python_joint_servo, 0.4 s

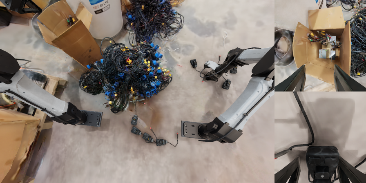R joints -25 153 97 -36 0 -74, 393 -504 14, -4 2 -100, 76 -65 -4, 62. L joints 25 116 133 -80 18 65, 435 472 466, 52 -10 -85, -61 -74 -29, 50. Camera 49 -2 738, 23 7 -97, 10 -99 -4
right.servo_j([-0.430, 2.670, 1.690, -0.633, 0.003, -1.286])
right.gripper.move(0.062)
left.servo_j([0.440, 2.018, 2.322, -1.404, 0.321, 1.131])
left.gripper.move(0.050)

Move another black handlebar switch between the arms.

right.servo_j([-0.424, 2.669, 1.688, -0.615, 0.003, -1.265])
right.gripper.move(0.022)
